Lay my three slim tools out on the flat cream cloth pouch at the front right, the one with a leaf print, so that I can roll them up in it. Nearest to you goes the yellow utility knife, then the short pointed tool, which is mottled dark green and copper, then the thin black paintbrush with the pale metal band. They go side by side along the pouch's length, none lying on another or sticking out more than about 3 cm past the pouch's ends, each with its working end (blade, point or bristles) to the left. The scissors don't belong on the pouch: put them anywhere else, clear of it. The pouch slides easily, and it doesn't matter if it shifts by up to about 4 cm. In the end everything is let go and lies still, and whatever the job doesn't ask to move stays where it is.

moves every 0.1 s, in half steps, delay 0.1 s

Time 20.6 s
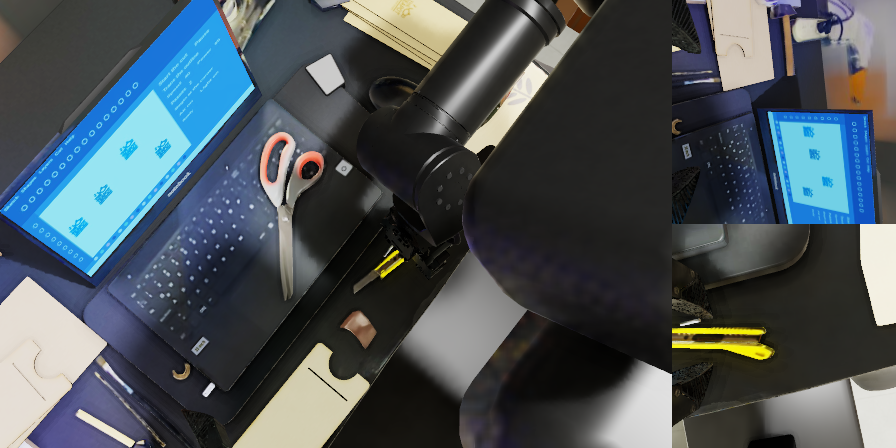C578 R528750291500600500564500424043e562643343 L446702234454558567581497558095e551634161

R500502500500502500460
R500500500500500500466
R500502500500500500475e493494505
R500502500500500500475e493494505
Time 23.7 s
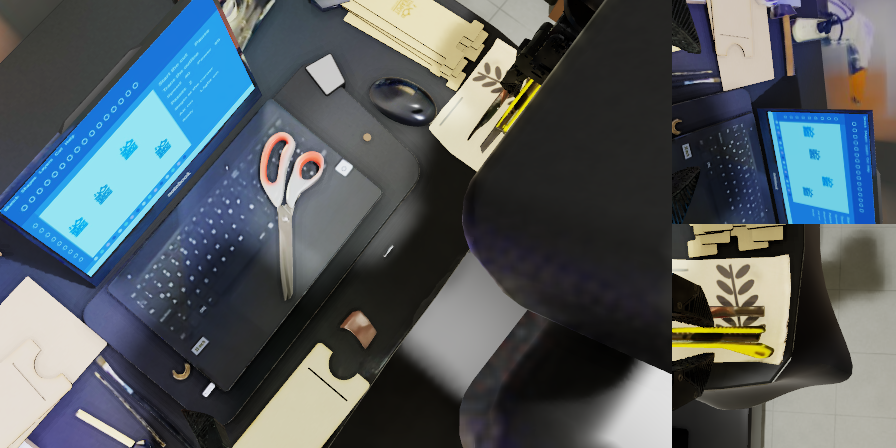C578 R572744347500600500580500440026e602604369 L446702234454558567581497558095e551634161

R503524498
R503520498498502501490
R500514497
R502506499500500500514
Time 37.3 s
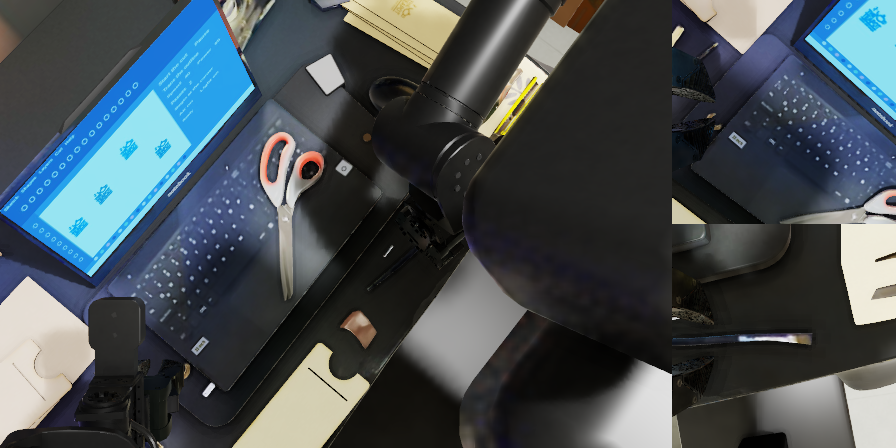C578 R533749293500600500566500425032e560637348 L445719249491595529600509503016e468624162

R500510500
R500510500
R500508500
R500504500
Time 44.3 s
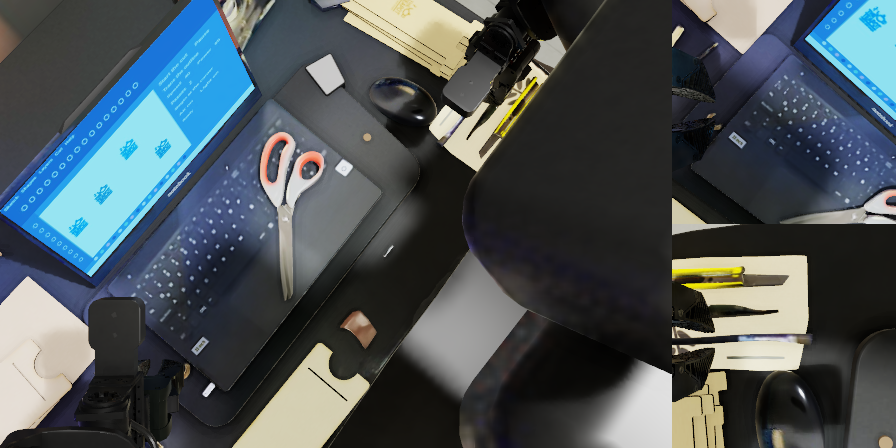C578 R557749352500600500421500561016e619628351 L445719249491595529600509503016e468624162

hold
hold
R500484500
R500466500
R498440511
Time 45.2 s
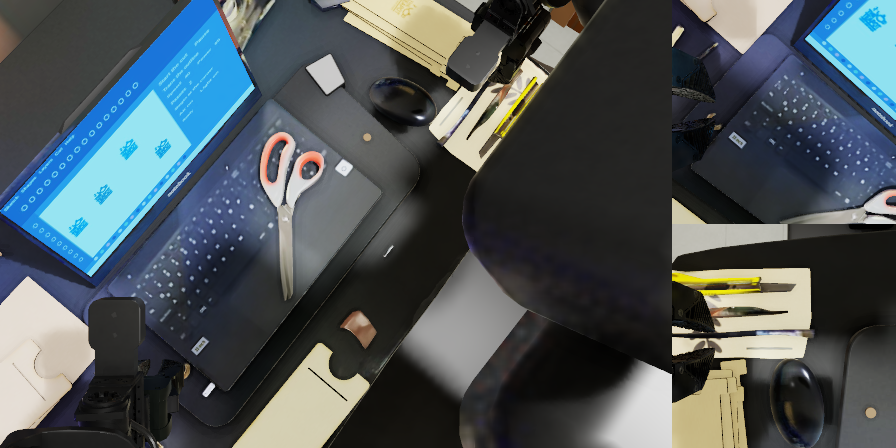C578 R556733356501600499421501561017e622619355 L445719249491595529600509503016e468624162

R488462531
R494482512
R495492506
hold
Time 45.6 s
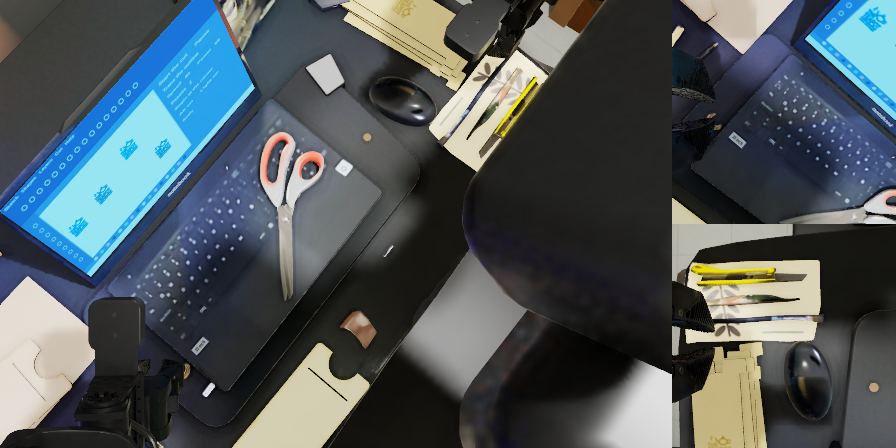C578 R554726361500600500421500561017e623614357 L445719249491595529600509503016e468624162

hold
hold
hold
hold
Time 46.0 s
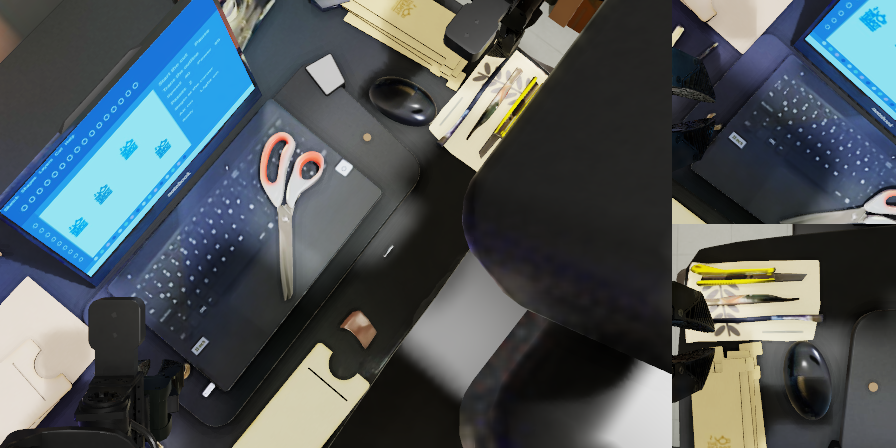C578 R554726361500600500421500561017e623614357 L445719249491595529600509503016e468624162

hold
hold
hold
hold
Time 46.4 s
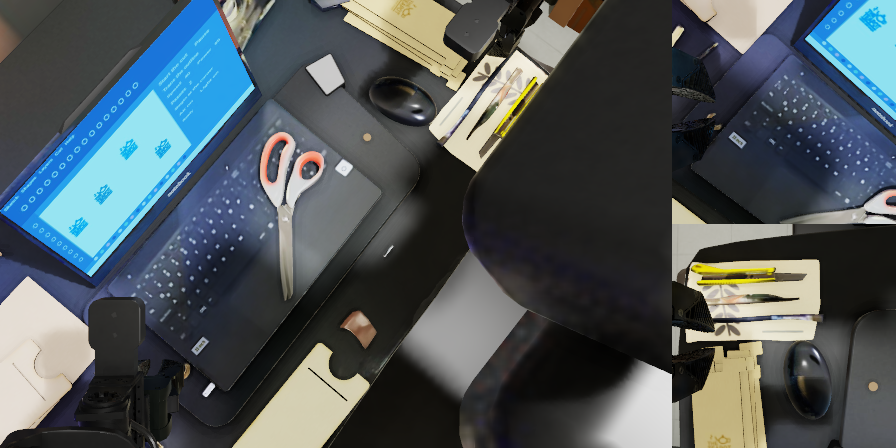C578 R554726361500600500421500561017e623614357 L445719249491595529600509503016e468624162

hold
hold
hold
hold
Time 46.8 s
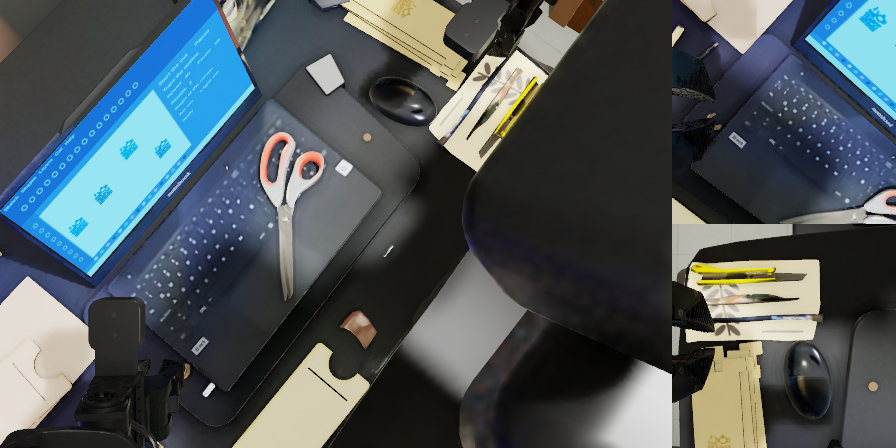C578 R554726361500600500421500561017e623614357 L445719249491595529600509503016e468624162

done
